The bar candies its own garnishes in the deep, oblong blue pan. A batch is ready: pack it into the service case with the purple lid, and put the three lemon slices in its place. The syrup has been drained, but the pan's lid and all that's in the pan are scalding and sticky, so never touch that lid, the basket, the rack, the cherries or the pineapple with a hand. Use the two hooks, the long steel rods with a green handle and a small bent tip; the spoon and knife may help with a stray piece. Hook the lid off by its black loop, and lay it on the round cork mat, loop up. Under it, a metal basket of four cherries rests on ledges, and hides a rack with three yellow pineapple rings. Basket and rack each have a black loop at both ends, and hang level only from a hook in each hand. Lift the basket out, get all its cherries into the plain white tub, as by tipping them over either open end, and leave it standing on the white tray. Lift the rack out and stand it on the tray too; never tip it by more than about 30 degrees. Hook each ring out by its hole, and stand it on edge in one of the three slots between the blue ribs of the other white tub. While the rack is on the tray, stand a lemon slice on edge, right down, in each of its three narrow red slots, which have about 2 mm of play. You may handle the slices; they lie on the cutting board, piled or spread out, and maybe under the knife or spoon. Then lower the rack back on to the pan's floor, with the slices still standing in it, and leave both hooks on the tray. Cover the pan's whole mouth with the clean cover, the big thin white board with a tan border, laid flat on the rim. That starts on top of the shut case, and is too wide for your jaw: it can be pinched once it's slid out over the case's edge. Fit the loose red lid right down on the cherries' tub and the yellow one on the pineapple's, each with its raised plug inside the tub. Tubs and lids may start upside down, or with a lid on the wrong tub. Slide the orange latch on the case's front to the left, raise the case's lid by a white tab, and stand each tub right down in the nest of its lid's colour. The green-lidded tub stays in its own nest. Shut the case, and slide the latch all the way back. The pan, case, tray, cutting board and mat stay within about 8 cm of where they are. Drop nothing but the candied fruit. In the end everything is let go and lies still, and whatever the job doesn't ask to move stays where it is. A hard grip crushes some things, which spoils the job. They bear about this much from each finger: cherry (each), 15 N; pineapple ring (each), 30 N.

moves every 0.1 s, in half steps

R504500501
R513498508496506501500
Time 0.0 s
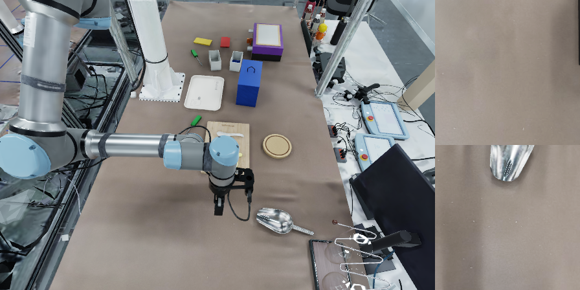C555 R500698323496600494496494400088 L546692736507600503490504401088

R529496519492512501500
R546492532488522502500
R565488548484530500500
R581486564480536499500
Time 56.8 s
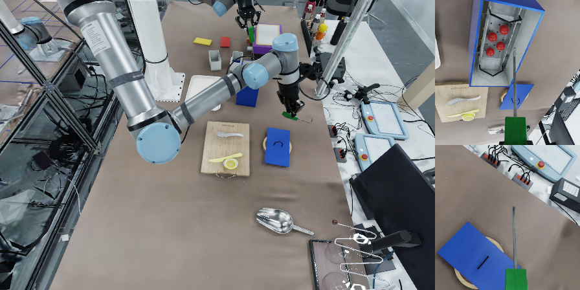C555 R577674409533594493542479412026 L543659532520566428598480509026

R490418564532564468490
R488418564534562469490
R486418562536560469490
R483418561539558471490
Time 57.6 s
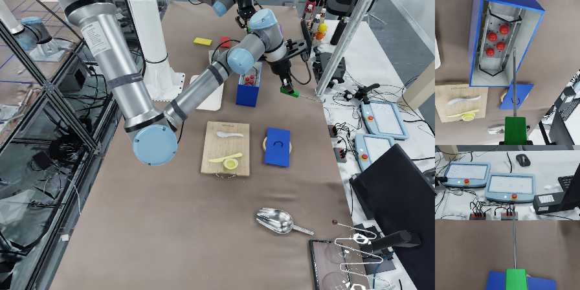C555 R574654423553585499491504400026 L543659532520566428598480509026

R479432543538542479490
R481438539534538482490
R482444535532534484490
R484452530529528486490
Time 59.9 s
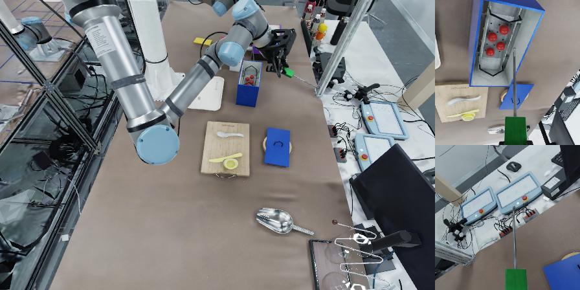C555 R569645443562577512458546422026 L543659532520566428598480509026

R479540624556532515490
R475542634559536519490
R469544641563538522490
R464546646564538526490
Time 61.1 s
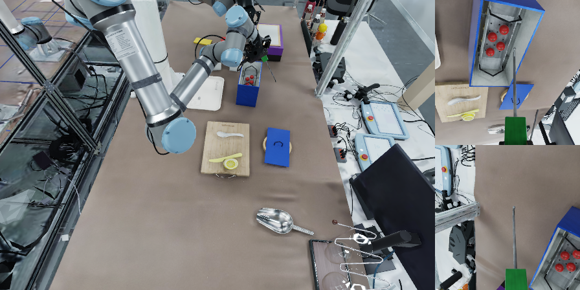C555 R554660491548576544417555496026 L543659532520566428598480509026

R434528619548534544490
R437526609544530543490
R442522596539528539490
R448520583533524536490
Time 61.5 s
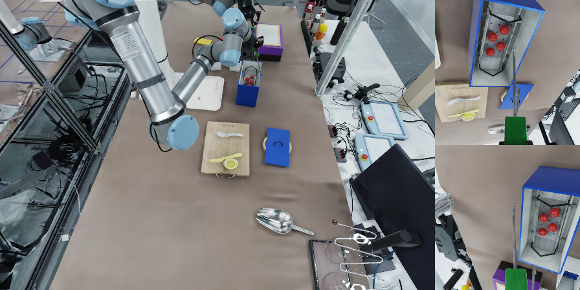C555 R545663506541574554409536520026 L543659532520566428598480509026

R454516570528520531490
R463512557521516526490
R473508542516510518490
R483504526509506511490
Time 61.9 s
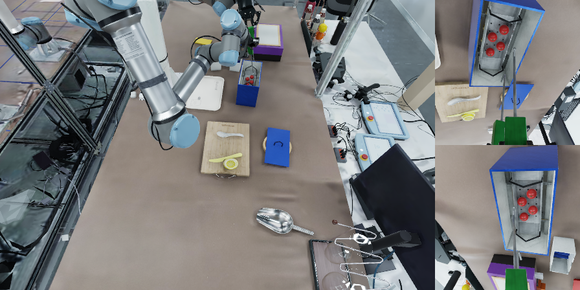C555 R541665512537573558407524529026 L543659532520566428598480509026

R490502515505504507490
R495502509
R499502506
R501502504
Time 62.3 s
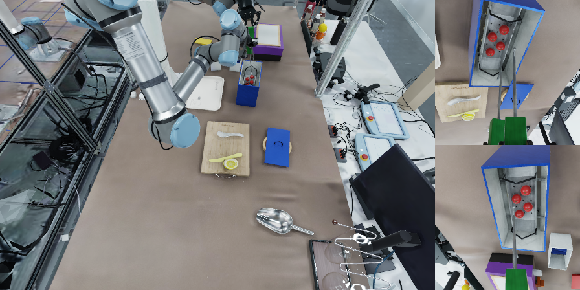C555 R540665514536572559407521531026 L543659532520566428598480509026

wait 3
R500504500498500500490 L500512500
R500508498494502503490 L500524502
R498510496492504503490 L500536502500500502490
R498510496492504503490 L500536502
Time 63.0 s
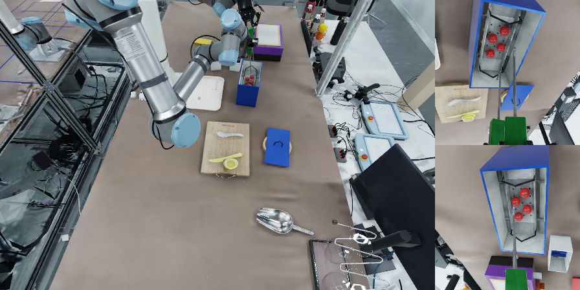C555 R540666514536574558407520531026 L543660532520566428598480509026

R498510496492504503490 L498540500
R498512496492504503490 L498542500502500504490
R498514496492504503490 L498546500
R498512496492502501490 L500540500
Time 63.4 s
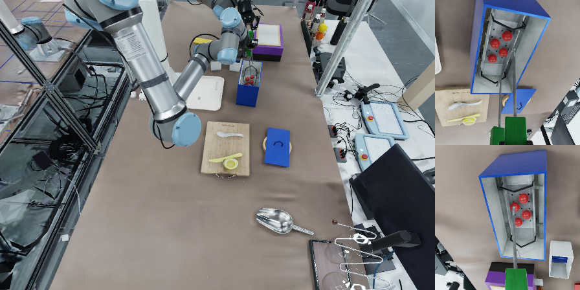C555 R539668514535576554408520532026 L543665532519567428598481509026

R498518496494502501490 L500542500
R498522498 L500544500
R498528498 L500548500
R500528498 L500540500
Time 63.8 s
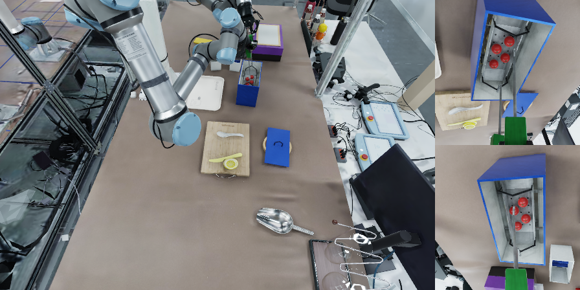C555 R539671514535578552408520533026 L543670532519567428598482509026

R499534496 L500542500
R499540496 L500544500
R500544498 L500546500
R500538498 L498540500
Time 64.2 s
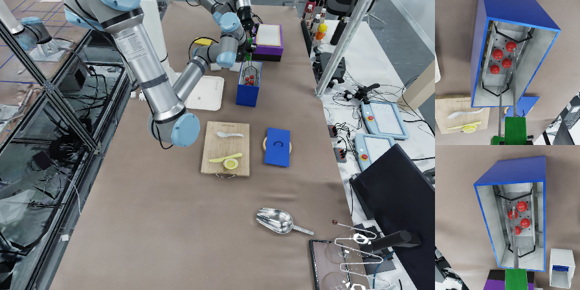C555 R539675513535578552408520533026 L543675532519567428598482509026

R499528490 L501530508
R498518482 L502520516
R497510474 L503512522
R496504470 L505506526
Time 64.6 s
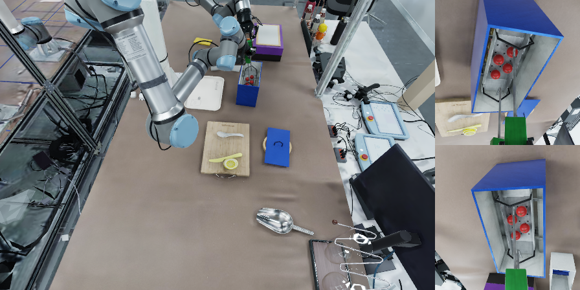C555 R539678512535578552408520533026 L543678534519567428598482509026

R494500469 L506502530
R496496466 L508498531
R496486472 L505486524
R497476480 L504476518
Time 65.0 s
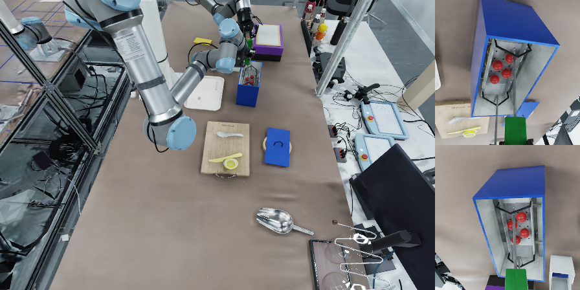C555 R538678509535578552408520533026 L544678537519567429598482509026

R500466486 L503468510
R501462490 L503464506
R501438494 L502440504
R501416496 L500418502
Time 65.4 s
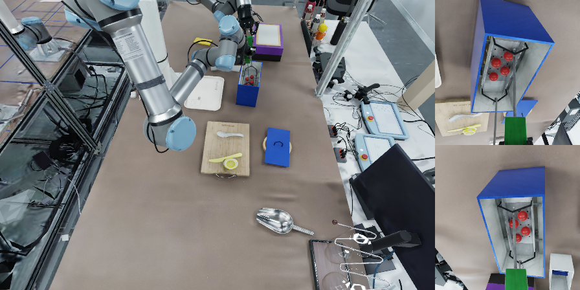C555 R538673508535578552408520533026 L544674538519567429598482509026

R502424498 L500426500
R502442498 L500442498
R502464498 L500464498
R502480498 L502480498
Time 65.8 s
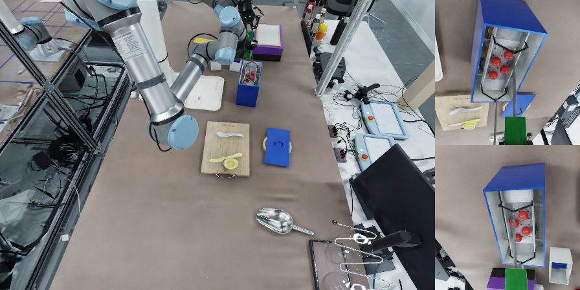C555 R538667507535578552408520533026 L544667538519567429598482509026

R502488498 L502490498
R500490500
R500492500
R500496500 L500504500
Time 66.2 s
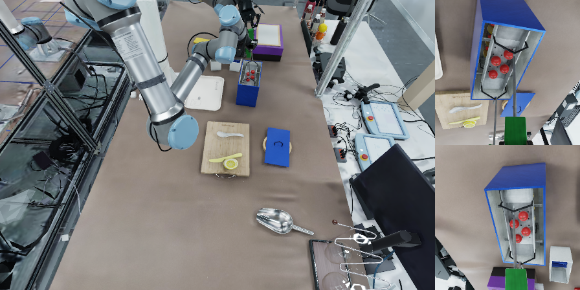C555 R538665507535578552408520533026 L544665538519567429598482509026

L500506500
L500506500
L500506500
R500454500 L500460500
R500408500 L500416500
R498400502 L496404502
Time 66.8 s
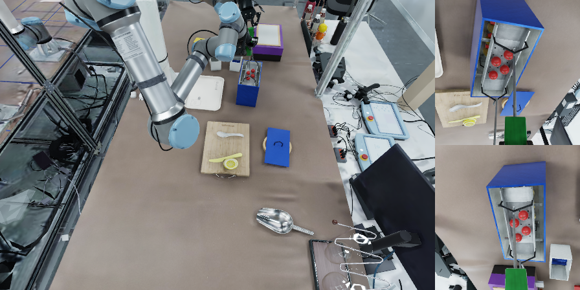C555 R538661507536578552408520533026 L544661538519567428598482509026

R496406502 L495408505
R493428507498500502490 L489430507
R491448509 L485450512
R488466514499498504490 L478468517
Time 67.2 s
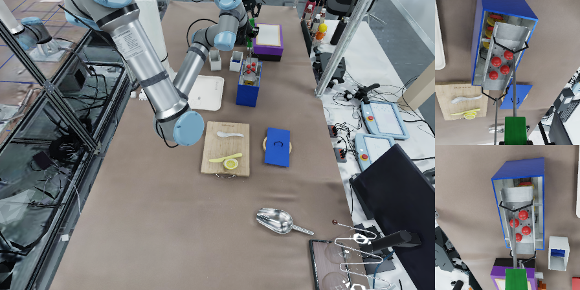C555 R538652508535578552408520533026 L543652538519567428598482509026

R482476518501496504490 L471480522
R484486518501496504490 L472490522
R481490523501494504490 L469496524
R481494523501494506490 L467500526502498502490
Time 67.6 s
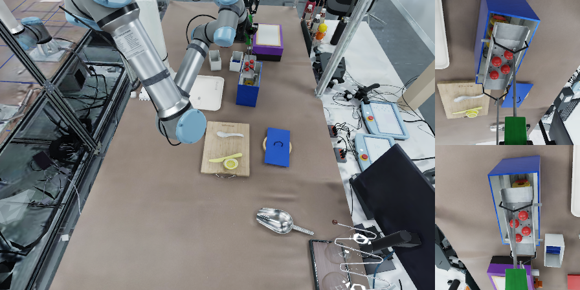C555 R536649510533578552407519531026 L540649541519567428598482509026

R477496527501494506490 L463504527
R475498527501494506490 L461504527
R475500529501494506490 L461504529
R473500530501494506490 L459504529
